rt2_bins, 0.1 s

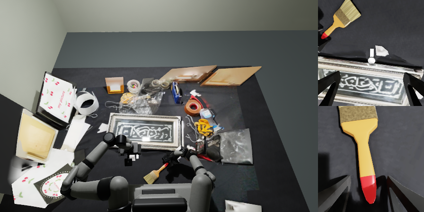R 359 -61 14, -34 58 -74, 87 49 -1, 53. L 355 166 275, -3 -4 -100, -2 100 -4, 89. Camera -85 10 1462, 56 -2 -83, -3 -100 1

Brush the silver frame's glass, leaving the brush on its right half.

0 128 128 128 128 128 128 111 128 128 128 128 128 128 10
